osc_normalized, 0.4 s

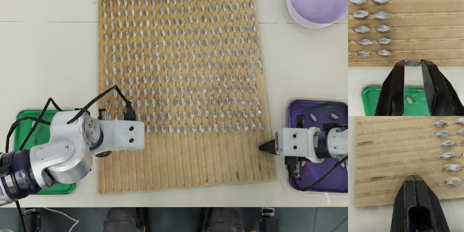R 243 -181 17, 2 72 -69, 100 -1 2, 0. L 238 135 46, -2 -11 -99, -100 -6 2, 17. Camera 146 12 721, 22 -1 -98, 2 -100 1

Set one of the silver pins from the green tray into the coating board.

[0.000, 0.000, 0.000, -0.010, -0.002, 0.009, 1.00, 0.034, -0.090, -0.007, 0.157, 0.010, -0.029, 0.92]
